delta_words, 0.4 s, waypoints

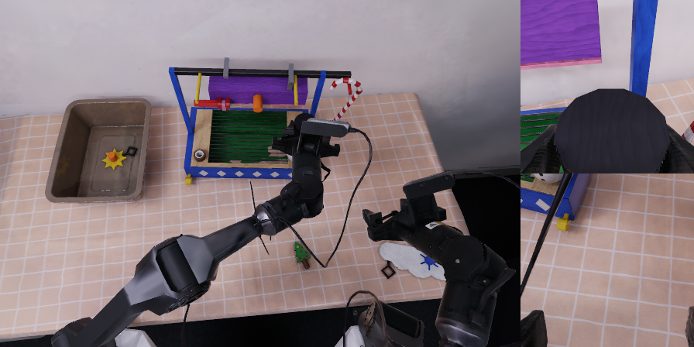R 261 627 223, -16 78 60, 96 -1 28, 73. L 114 652 430, 8 39 92, 99 4 -11, 52. Camera 856, 2 90 43, 100 -2 0

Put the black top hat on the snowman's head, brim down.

R left 1 tipaway 0 open 1 L left 2 down 8 tipnear 1 ccw 1 close 6
